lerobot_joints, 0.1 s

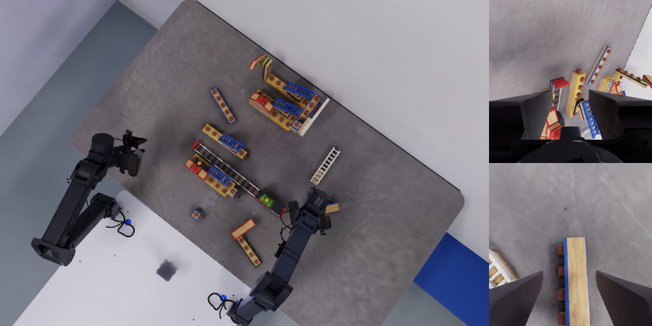R joints 3 118 88 -34 20 -137, 491 -328 68, 42 -30 -86, -67 -74 -7, 60. L joints 15 51 43 -41 22 94, 265 318 176, 67 -19 -72, 74 16 65, 40. Camera 296 -116 1526, 10 9 -99, 61 -79 -1
{"right_j1.pos": 3.0, "right_j2.pos": 117.7, "right_j3.pos": 88.1, "right_j4.pos": -34.2, "right_j5.pos": 20.1, "right_j6.pos": -137.1, "right_grip.pos": 68, "left_j1.pos": 15.2, "left_j2.pos": 51.4, "left_j3.pos": 43.3, "left_j4.pos": -41.4, "left_j5.pos": 21.8, "left_j6.pos": 93.6, "left_grip.pos": 46}

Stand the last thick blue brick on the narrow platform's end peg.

{"right_j1.pos": 3.0, "right_j2.pos": 118.5, "right_j3.pos": 88.3, "right_j4.pos": -35.2, "right_j5.pos": 20.3, "right_j6.pos": -137.8, "right_grip.pos": 68, "left_j1.pos": 15.3, "left_j2.pos": 50.5, "left_j3.pos": 43.4, "left_j4.pos": -41.3, "left_j5.pos": 23.8, "left_j6.pos": 93.3, "left_grip.pos": 45}
